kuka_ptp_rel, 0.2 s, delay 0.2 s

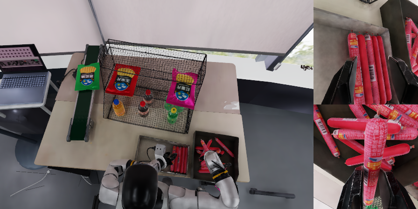R joints 45 -102 -49 -25 -104 -67 -6, 212 -319 94, 36 -16 -92, -42 85 -31, 15. L joints -42 12 -71 -25 -90 -5 70, 209 -128 72, 56 -60 -57, -22 -77 60, 38. Camera -10 -43 1113, 44 1 -90, 5 -100 1

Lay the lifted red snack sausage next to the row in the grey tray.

R: PTP_REL {A1 -1.20, A2 3.95, A3 -0.70, A4 -1.87, A5 10.85, A6 1.24, A7 6.47}
R: GRIP(0.0)
L: PTP_REL {A1 1.53, A2 4.46, A3 0.54, A4 -2.31, A5 0.25, A6 -0.33, A7 -6.02}
L: GRIP(38.2)
